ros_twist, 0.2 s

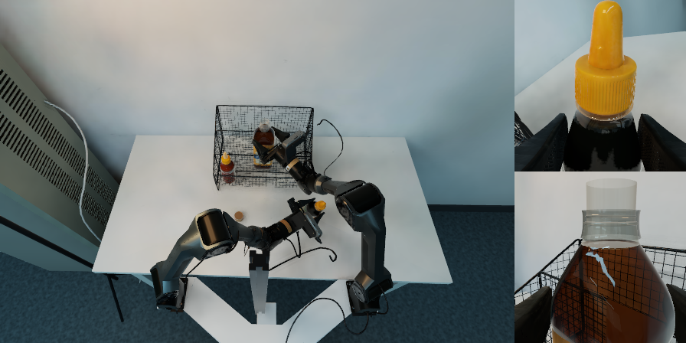R 470 11 220, 73 67 13, 67 -74 0, 78. L 255 -166 104, 59 -78 -19, -79 -53 -32, 49. Camera -166 18 1010, 53 2 -85, 2 -100 -1

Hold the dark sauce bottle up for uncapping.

right_twist: {linear: {x: 0.006, y: -0.002, z: -0.036}, angular: {x: -0.07, y: 0.09, z: 0.00}}
right_gripper: {position: 0.100}
left_twist: {linear: {x: 0.000, y: 0.000, z: 0.000}, angular: {x: 0.00, y: 0.00, z: 0.00}}
left_gripper: {position: 0.005}
